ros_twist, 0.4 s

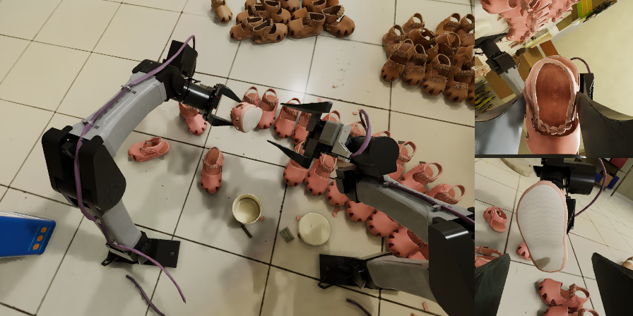R 316 -51 253, 19 95 23, 85 -28 45, 87. L 364 46 206, -4 -86 -51, 80 -33 50, 52. Camera 58 3 722, 34 7 -94, 9 -100 -4

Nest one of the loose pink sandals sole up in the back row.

right_twist: {linear: {x: -0.001, y: -0.002, z: -0.003}, angular: {x: 0.00, y: 0.01, z: 0.00}}
right_gripper: {position: 0.087}
left_twist: {linear: {x: 0.003, y: -0.003, z: -0.005}, angular: {x: 0.00, y: 0.02, z: 0.02}}
left_gripper: {position: 0.012}
